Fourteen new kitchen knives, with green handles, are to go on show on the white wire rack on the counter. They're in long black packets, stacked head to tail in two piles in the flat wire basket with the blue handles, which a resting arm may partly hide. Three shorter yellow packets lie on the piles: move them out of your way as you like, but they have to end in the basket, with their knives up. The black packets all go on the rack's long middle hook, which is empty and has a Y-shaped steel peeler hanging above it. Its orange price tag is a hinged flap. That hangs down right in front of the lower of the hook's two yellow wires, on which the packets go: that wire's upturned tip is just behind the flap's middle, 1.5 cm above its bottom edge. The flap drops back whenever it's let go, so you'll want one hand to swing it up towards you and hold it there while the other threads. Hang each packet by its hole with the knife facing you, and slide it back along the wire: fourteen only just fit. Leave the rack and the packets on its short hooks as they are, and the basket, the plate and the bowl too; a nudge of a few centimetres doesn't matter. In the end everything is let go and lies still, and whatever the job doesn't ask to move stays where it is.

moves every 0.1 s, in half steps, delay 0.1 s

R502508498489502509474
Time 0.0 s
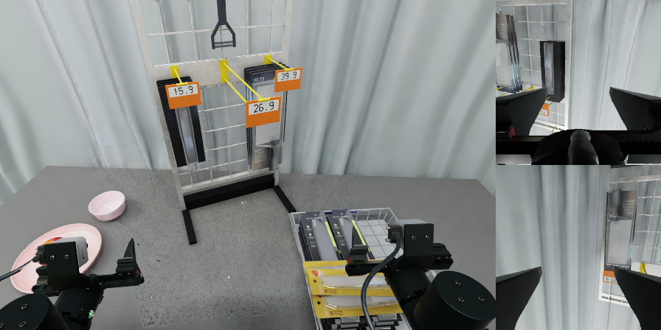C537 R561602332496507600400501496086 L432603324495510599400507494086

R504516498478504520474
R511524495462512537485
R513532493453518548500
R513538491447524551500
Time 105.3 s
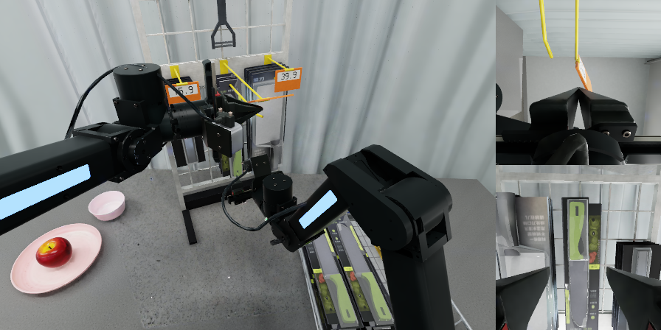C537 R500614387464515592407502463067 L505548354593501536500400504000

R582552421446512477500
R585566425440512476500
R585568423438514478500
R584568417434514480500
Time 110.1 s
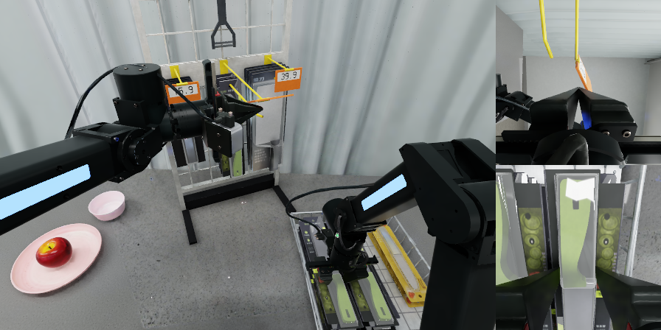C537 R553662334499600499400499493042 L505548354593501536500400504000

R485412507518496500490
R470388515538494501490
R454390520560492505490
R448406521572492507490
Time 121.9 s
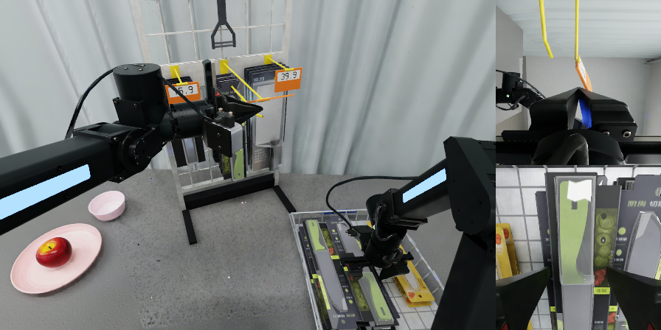C537 R574661335499600498400499494067 L505548354593501536500400504000

R500512502
R500506502
hold
hold
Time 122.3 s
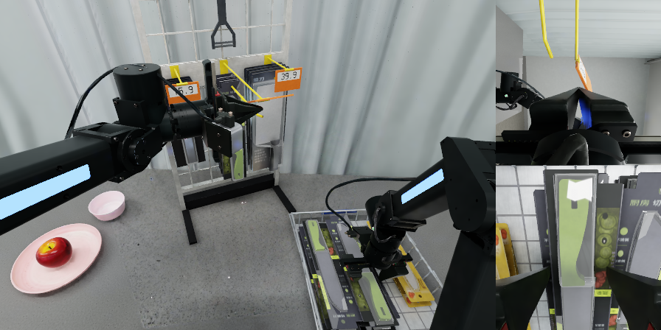C537 R574662335499600498400499494067 L505548354593501536500400504000

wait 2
R500502500500500500460
R500502500500500500460
R500502500500500500460
R500502500500500500460
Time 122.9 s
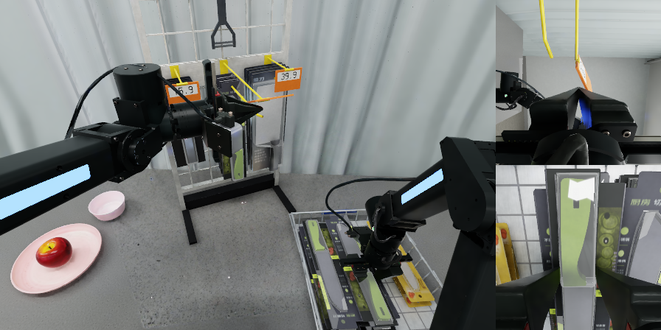C537 R574662336499600499400499494041 L505548354593501536500400504000

R498502500500500500460
R498500500500500500460
R500500500
hold
R500474500
R500448500
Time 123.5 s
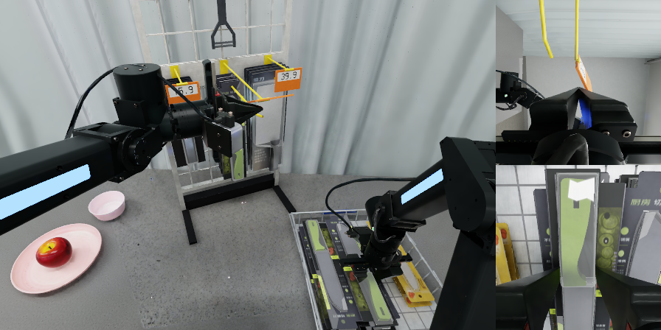C537 R574662335499600499400499494041 L505548354593501536500400504000

R477410506518496498490
R455388512535494493490
R422392517557492493490
R408406518571492494490
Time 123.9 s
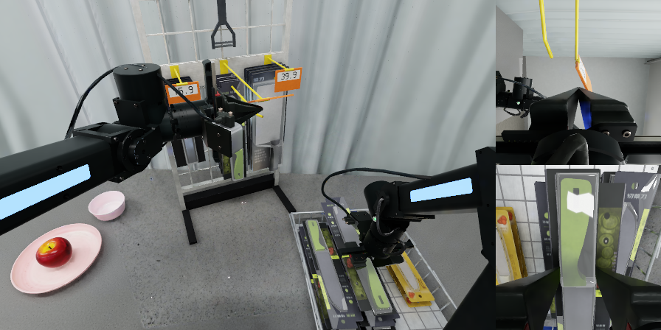C537 R567646337500599514401502489041 L505548354593501536500400504000

R401412525582494505490
R398406537589494516490
R398402539588496528490
R396398539587494538490
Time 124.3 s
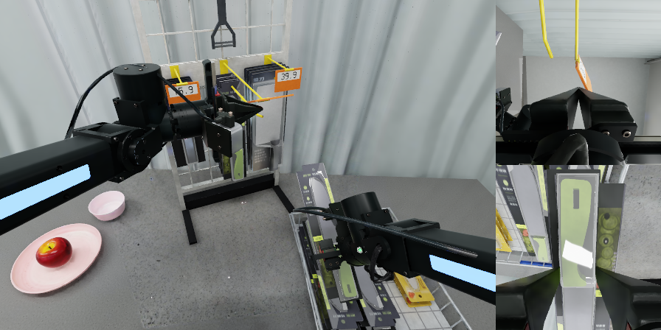C537 R547632338492581558402504482041 L505548354593501536500400504000

R402400537576494543490
R408400536570492545490
R410410536563490534490
R409420534558488523490
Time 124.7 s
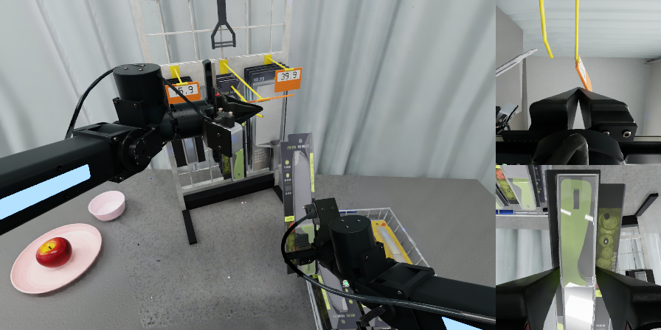C537 R528620343471547583404491472041 L505548354593501536500400504000

R419436533548490504490
R429446532543494490490
R462458525529500491490
R489462515518504500490
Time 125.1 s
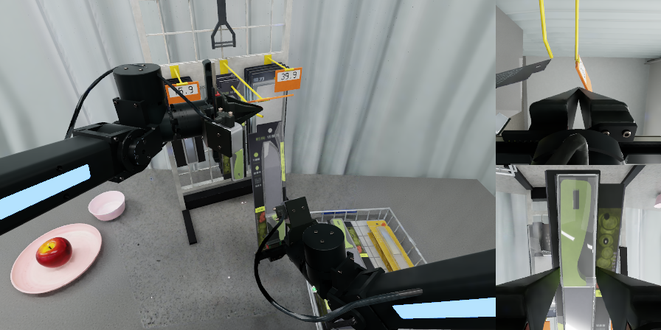C537 R513614346463528589408499462041 L505548354593501536500400504000

R503470510510506503490
R501474510508504505490
R501474510508502505490
R501476508508502505490
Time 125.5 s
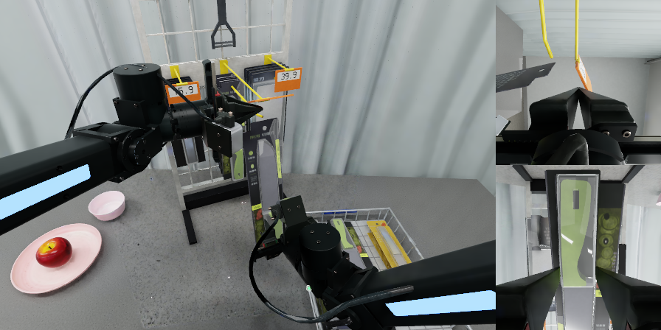C537 R512613347464525590407501462041 L505548354593501536500400504000

R499480506506502505490
R500488504
R500494502
hold
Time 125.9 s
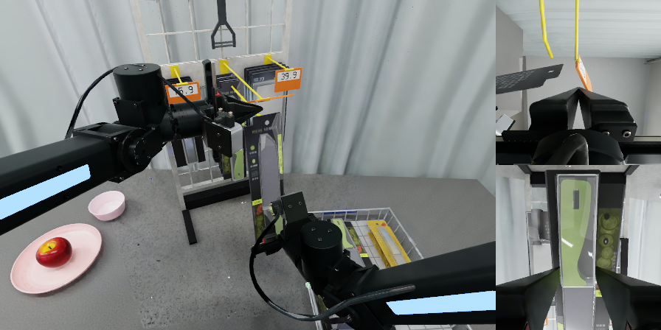C537 R512610348464522591407500463041 L505548354593501536500400504000

hold
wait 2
R497498508
R495496516
R492496519
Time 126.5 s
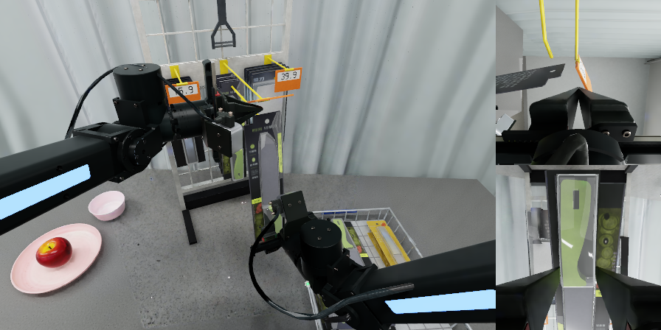C537 R512610349464522591407500463041 L505548354593501536500400504000

R490500519
R490504519
R492508519
R490508519
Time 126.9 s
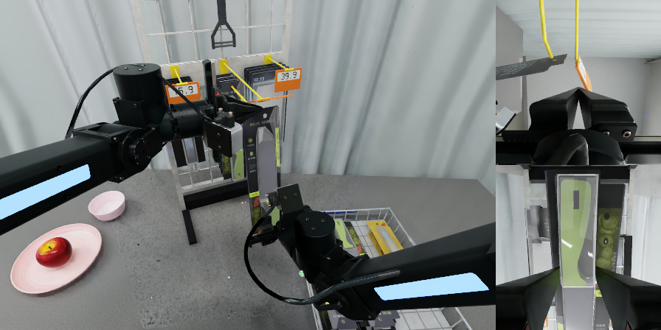C537 R511609353465522591407500464041 L505548354593501536500400504000

R490508519
R490508519
R490508519
R490506519
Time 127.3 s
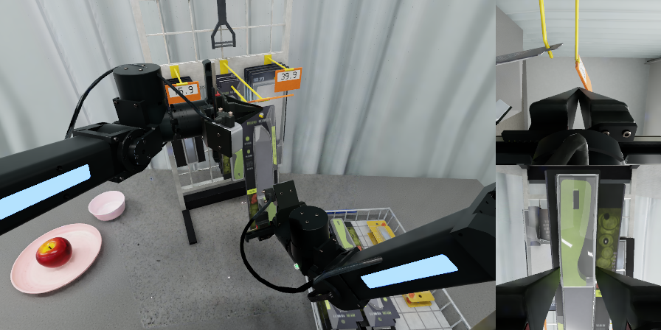C537 R509610357465522591407500464041 L505548354593501536500400504000

R490504519
R493504513
R496504504
R498504500
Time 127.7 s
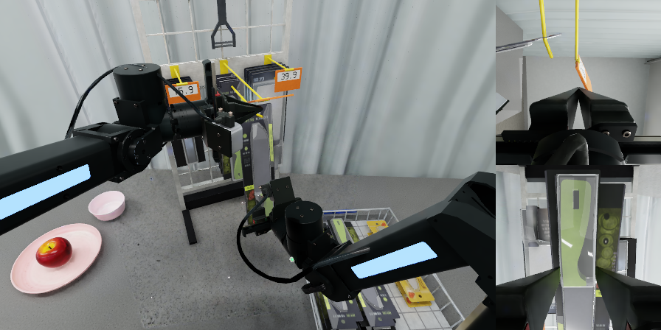C537 R508611360465522591407500464041 L505548354593501536500400504000

hold
hold
hold
R492506519502498498490
R485506537
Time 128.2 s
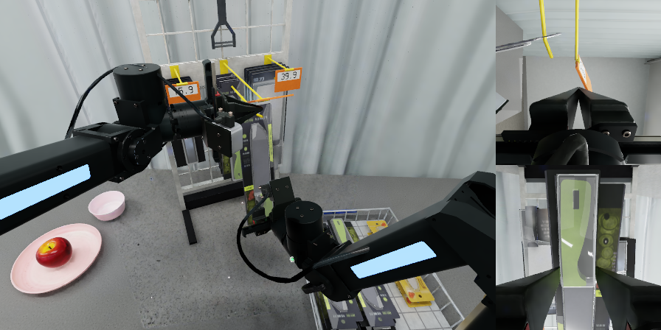C537 R508611361464522591407500463041 L505548354593501536500400504000

R472502570506500503490
R463498595508500505490
R460500607510500503490
R460500605508498503490
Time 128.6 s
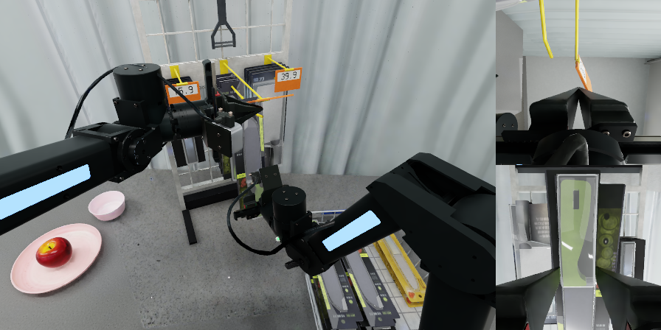C537 R502612375465518592407500464041 L505548354593501536500400504000

R458502605508498503490
R458504605508498503490
R466508585
R474510564502500500490
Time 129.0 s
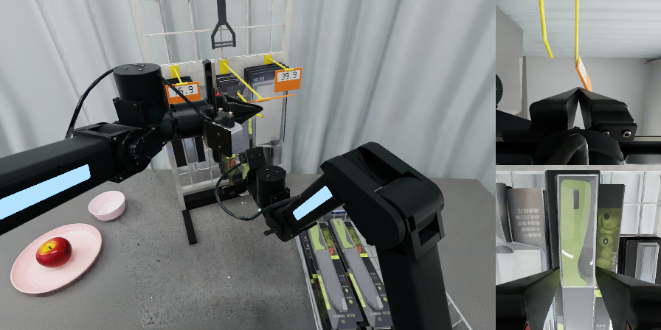C537 R494612396464511593407500464041 L505548354593501536500400504000

R485510533
R493510509
R500510500
R500508500
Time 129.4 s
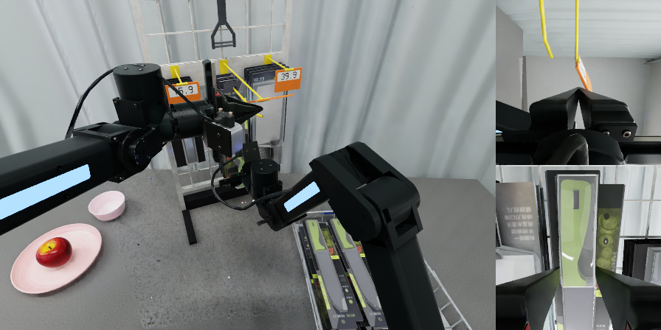C537 R492612402464510593407500464041 L505548354593501536500400504000

R500508500
R500508500
R500508500
R500506500
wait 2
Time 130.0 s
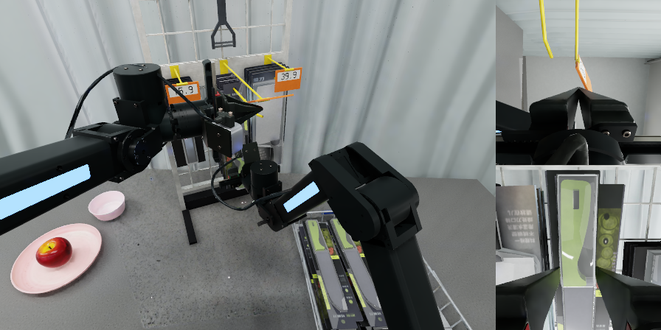C537 R492613402464511593407500464041 L505548354593501536500400504000

hold
R500500500500500500527
R500500500500500500527
R500500500500498500523
R500504498500500500506
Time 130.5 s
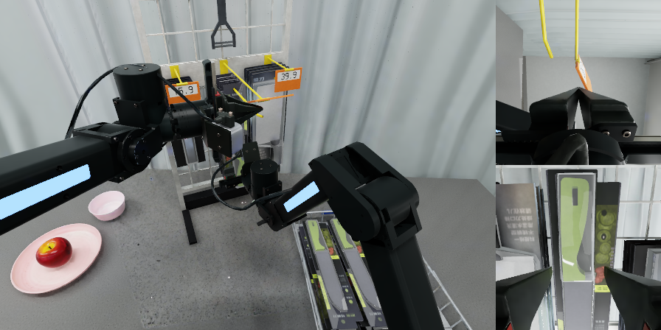C537 R492612402464510593407500463064 L505548354593501536500400504000

R500504498
R500504498
R500508498
R511506473
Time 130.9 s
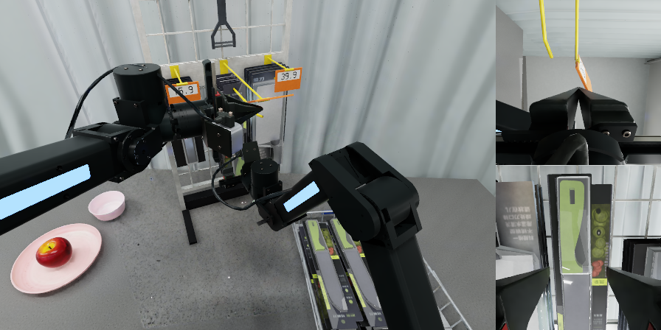C537 R492612402463510593407500463067 L505548354593501536500400504000

R521502448
R547500424482506516500
R570498412467514533500
R584518435447528551500
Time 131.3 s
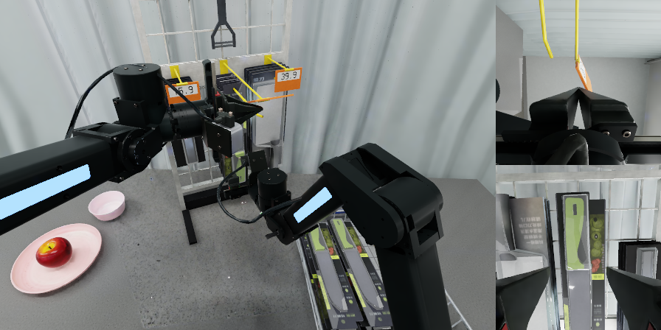C537 R498614391465516592406494465067 L505548354593501536500400504000

R588536462436536562500
R587550476430546568500
R582550477429552570500
R576548477434558568500
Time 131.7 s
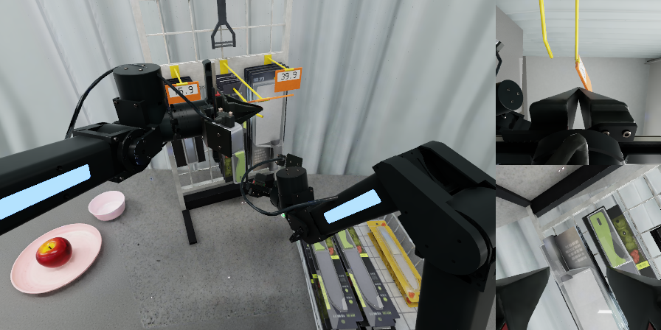C537 R514620383477539589412452499067 L505548354593501536500400504000

R576542479440562567500
R574540479444568563500
R574538477444572561500
R572536477449576558500
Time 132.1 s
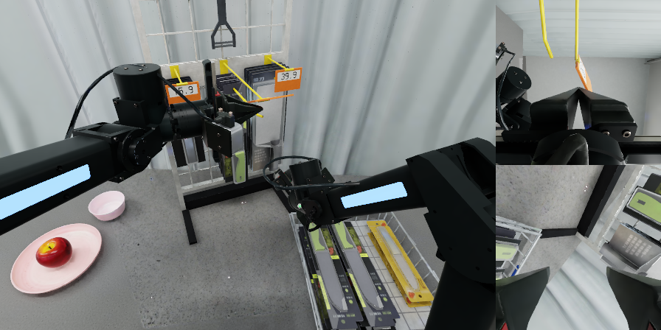C537 R528628379490565576447432551067 L505548354593501536500400504000

R572536477451580554500
R570538476453584550500
R571540472453588548500
R571540472454590542500
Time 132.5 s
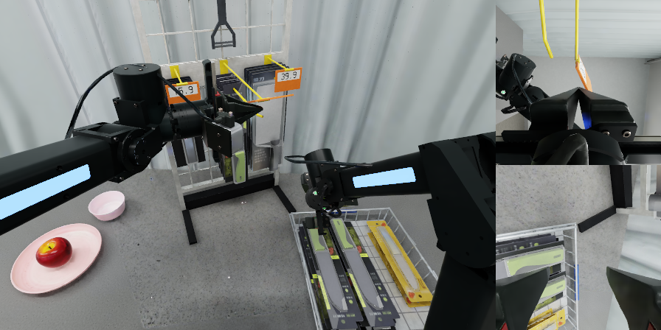C537 R542635376500583556504444583067 L505548354593501536500400504000

R569538472454592538500
R569536470457596534500
R569536468457598530500
R567536468458598524500
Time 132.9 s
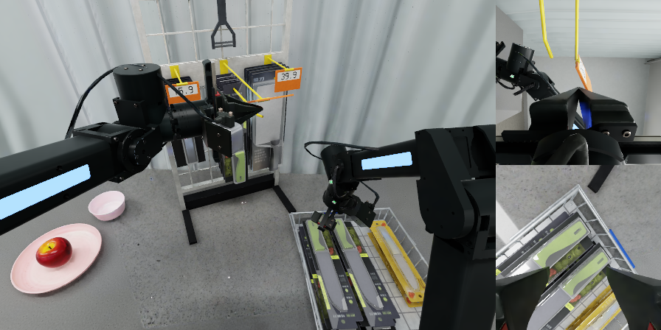C537 R555641372505595531561472574067 L505548354593501536500400504000

R565536468458600520500
R563548466458600516500
R561562465457600512500
R537576471469566507500
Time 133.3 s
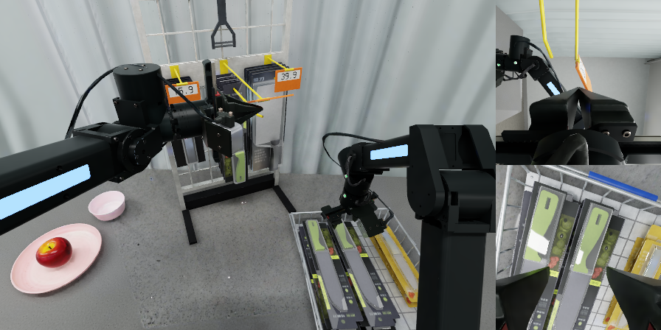C537 R567650369505600504596494528067 L505548354593501536500400504000

R512580477484532505500
R497550490494510503500
R497520492
R497500494
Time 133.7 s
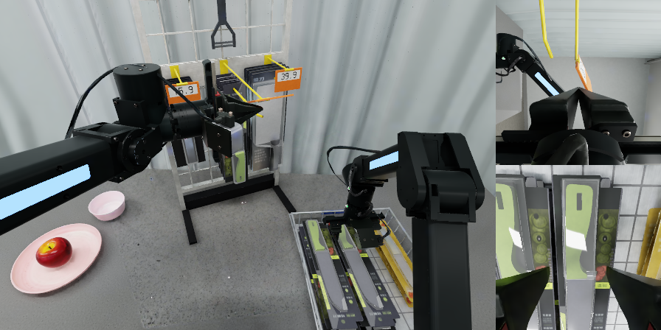C537 R571662367503600495600498507067 L505548354593501536500400504000

R497498492
R497498490
R497500490
R499500492
R499500494
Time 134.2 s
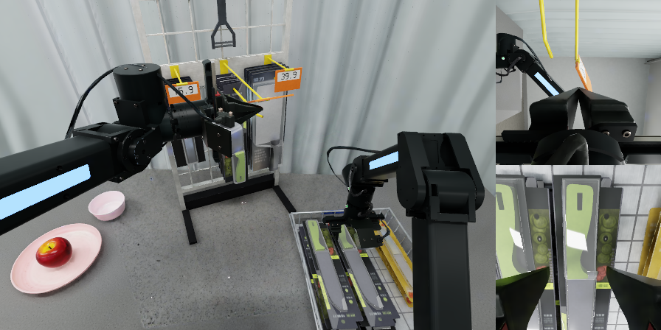C537 R571662367502600494600498507067 L505548354593501536500400504000

R500498496
hold
hold
hold
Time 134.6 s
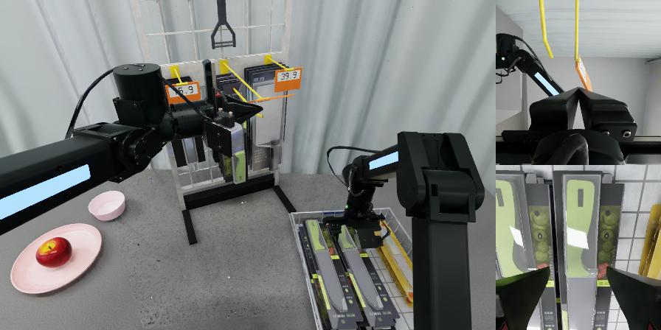C537 R571662366502600493600498507067 L505548354593501536500400504000

hold
R500506500
R500512502
R500510502
R500514500
R500518500
R500516500
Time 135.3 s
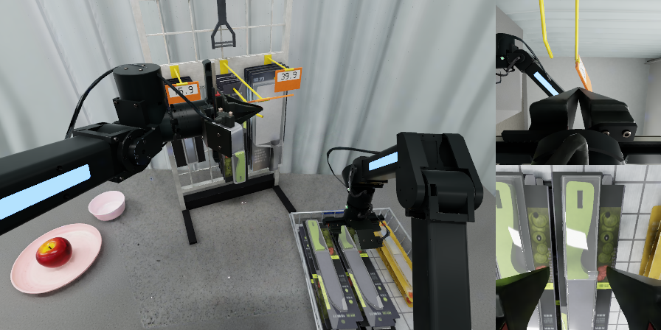C537 R571663366502600493600498507067 L505548354593501536500400504000

R500516500
R500516500
R500514500
R498510498
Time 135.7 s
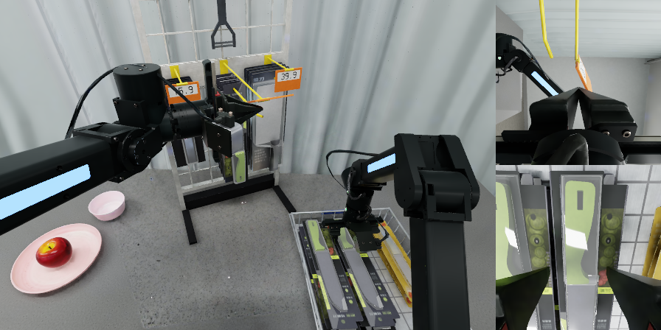C537 R571665366502600493600498507067 L505548354593501536500400504000

R498506498
R500506498
R500506500
R500506500
hold
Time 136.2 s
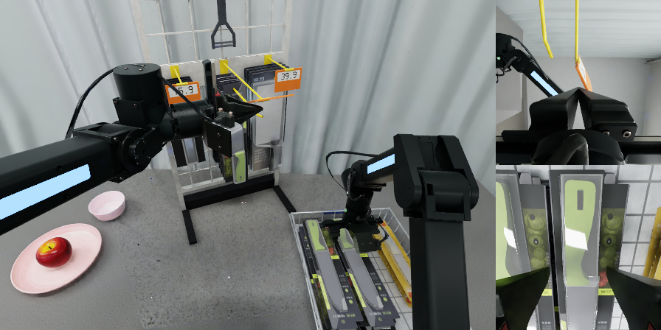C537 R571666366502600493600498506067 L505548354593501536500400504000

hold
hold
R500500500500500500460
R500500500500500500460
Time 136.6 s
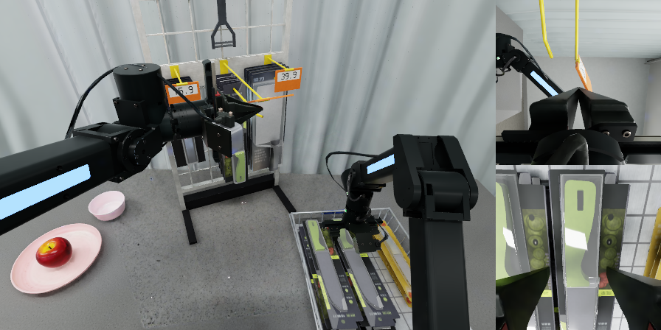C537 R571666366502600493600498506061 L505548354593501536500400504000

R500500500500500500460
R498500500500500500460
R498500500500500500460
R498500500500500500460
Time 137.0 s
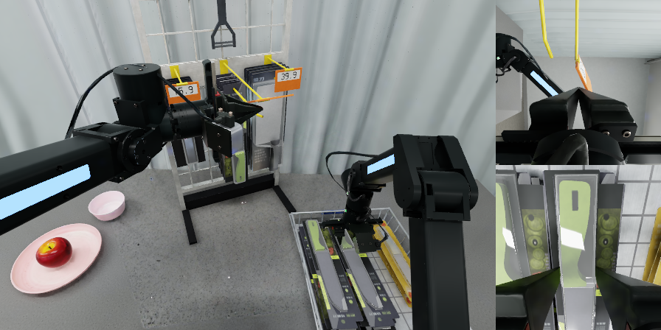C537 R571666366502600493600498506041 L505548354593501536500400504000

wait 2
R500472500
R500446500
R491410493508476499490
R481388492518454496490
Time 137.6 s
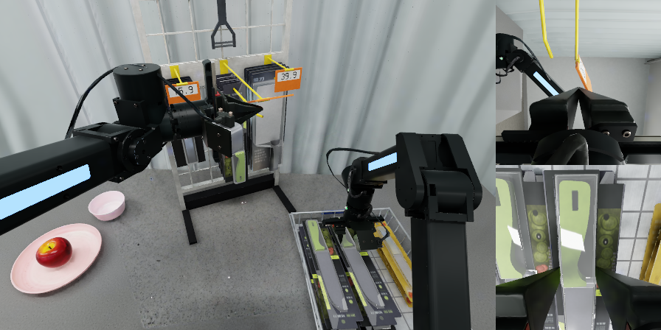C537 R570661366502600493600499508041 L505548354593501536500400504000

R469408485525430492490
R465436483529418489490
R467456485532412483490
R471456491536412481490
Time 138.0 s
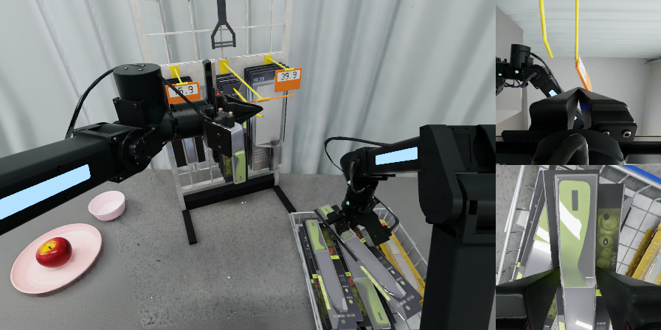C537 R563646362503600509588493547041 L505548354593501536500400504000

R470456495538412477490
R468456495539414473490
R466456497541414470490
R468454499541416468490
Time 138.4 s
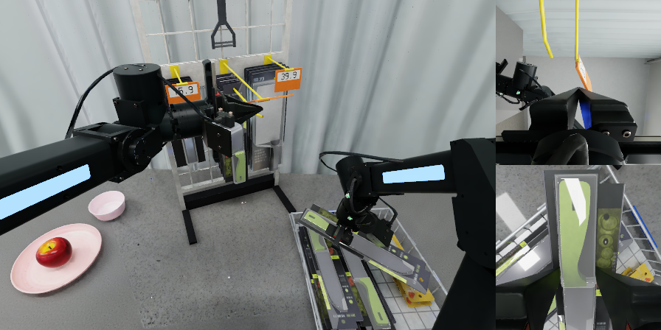C537 R556640357502595531550472582041 L505548354593501536500400504000

R468452499543418464490
R468450499546420462490
R466450499548422458490
R466446499550424456490
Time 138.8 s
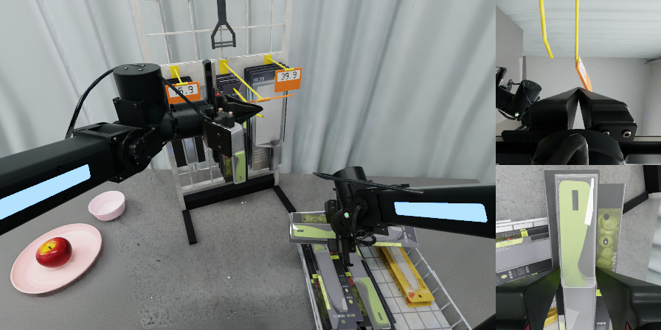C537 R549634353496586551497449586041 L505548354593501536500400504000

R464444499552426455490
R462442501555430453490
R462440499557434449490
R462438499559436449490
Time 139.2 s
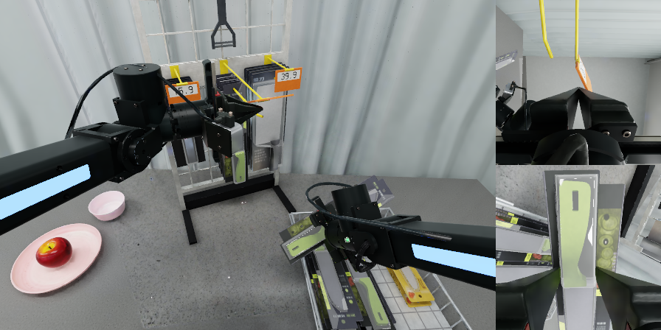C537 R541628349487572568447437557041 L505548354593501536500400504000

R460436498561440447490
R458434496565442448490
R456432496569446446490
R452428498571450444490
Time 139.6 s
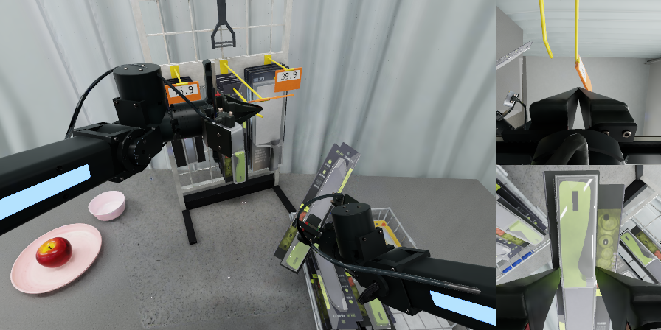C537 R533622345475555580415448509041 L505548354593501536500400504000

R439428504573458444490
R429428508575464445490
R428438518562476455490
R431446528551488469490
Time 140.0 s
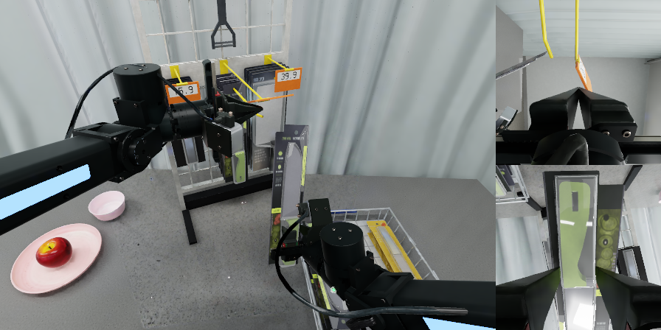C537 R520616344464535587407485468041 L505548354593501536500400504000

R460454524533498487490
R484452517522502500490
R501460514516504505490
R499466510511504507490
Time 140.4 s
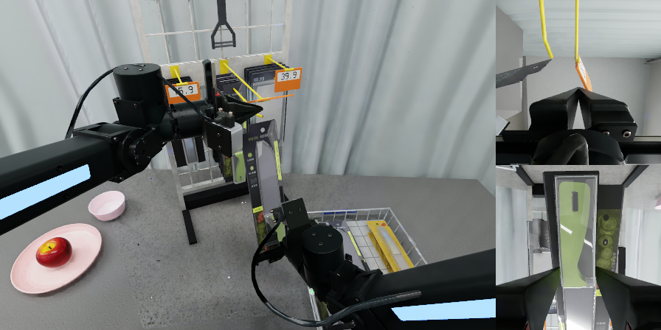C537 R513614346464527589408501462041 L505548354593501536500400504000

R499468510511504507490
R499468510509502507490
R499474508508502505490
R500484504
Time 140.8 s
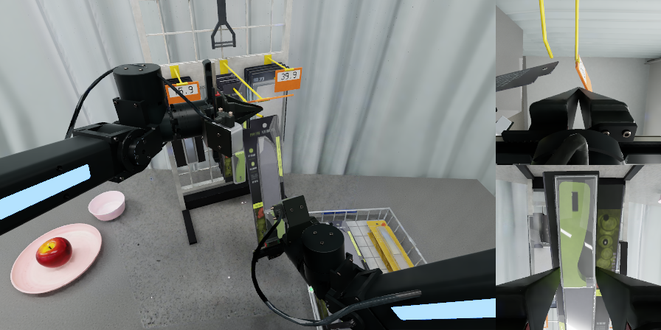C537 R513611347464524590407501463041 L505548354593501536500400504000

R500494502
R500496500
hold
hold
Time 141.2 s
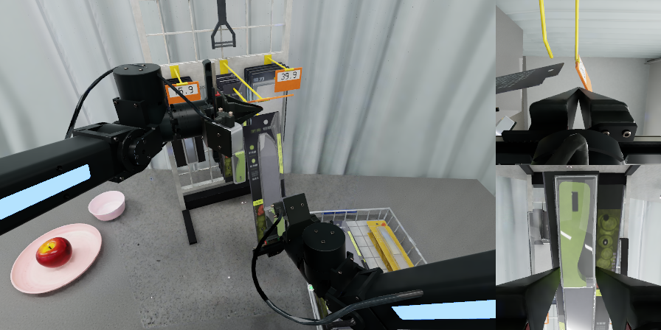C537 R513610347464522591407501463041 L505548354593501536500400504000

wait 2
R497498508
R497496516
R496498520
R492504517
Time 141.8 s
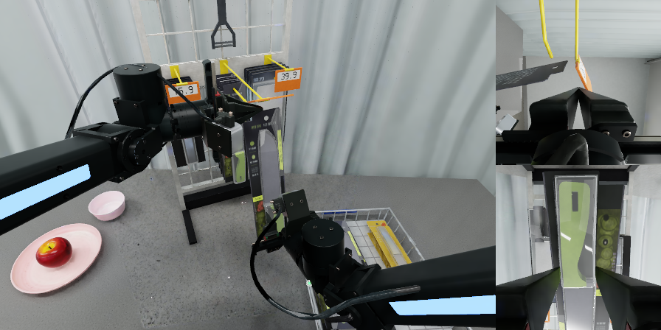C537 R513609349465521591407501464041 L505548354593501536500400504000

R490508517
R490508519
R490506519
R490504519
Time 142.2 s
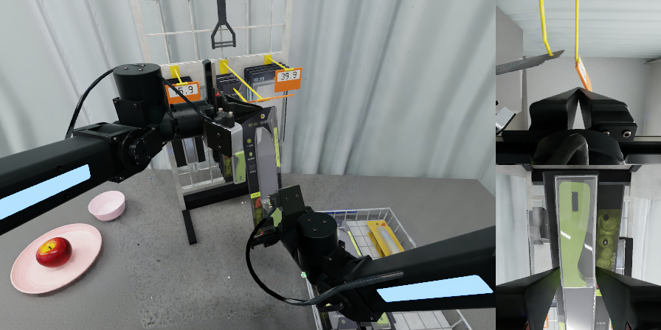C537 R512610353465522591407501464041 L505548354593501536500400504000

R490506517
R490506517
R490506519
R490504519
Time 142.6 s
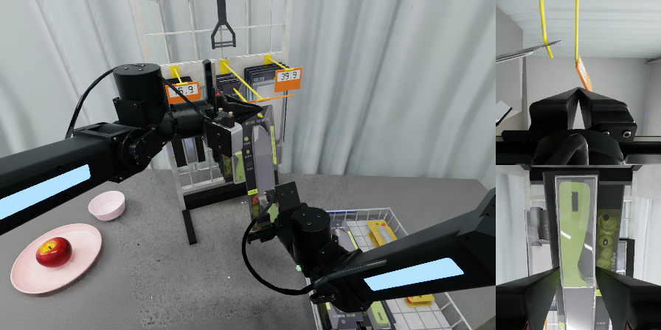C537 R510611356465522591407501464041 L505548354593501536500400504000

R493502511
R498502504
hold
R498504500
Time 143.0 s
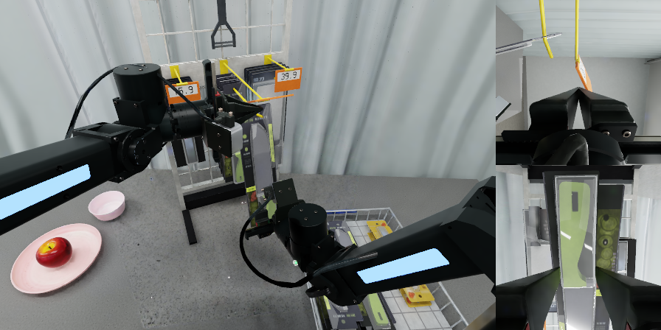C537 R509611358465522591407501464041 L505548354593501536500400504000

R498504500
R498504500
hold
hold
hold
